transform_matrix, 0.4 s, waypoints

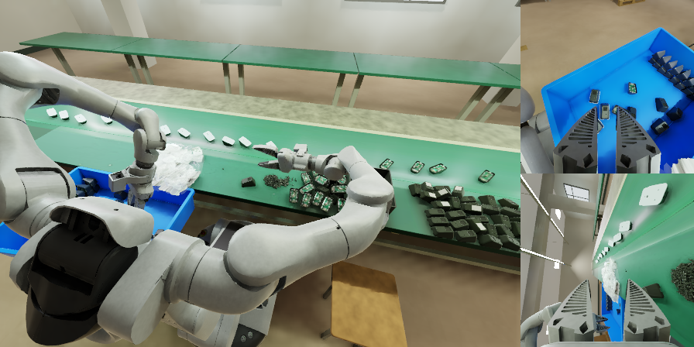R 579 -60 158, 18 95 -25, 1 -25 -97, 86. L 198 339 60, -40 30 -87, 48 87 9, 43. Camera -82 -273 751, 67 21 -71, 30 -95 1
right matrix: 0.983 0.013 0.181 0.579 -0.172 -0.254 0.952 -0.060 0.058 -0.967 -0.248 0.158; gripper: 0.086
left matrix: -0.782 0.480 -0.397 0.198 0.381 0.873 0.303 0.339 0.492 0.086 -0.866 0.060; gripper: 0.043

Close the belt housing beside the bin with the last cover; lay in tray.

done
